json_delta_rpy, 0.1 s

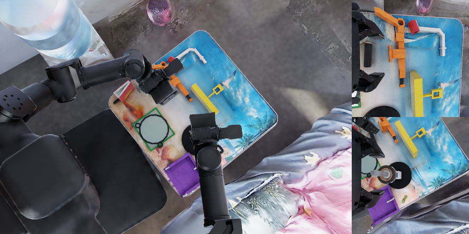R 440 -153 188, 2 1 -100, -52 -86 -2, 76. L 470 110 62, 28 -8 -96, -6 -100 6, 82. Camera 313 -153 1497, 7 9 -99, 78 -62 0

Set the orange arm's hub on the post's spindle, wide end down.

{"right": {"grip": 0.73}, "left": {"position": {"x": 2.1, "y": 2.5, "z": 0.2}, "rotation": {"roll": 0.3, "pitch": -0.2, "yaw": 0.4}, "grip": 0.77}}
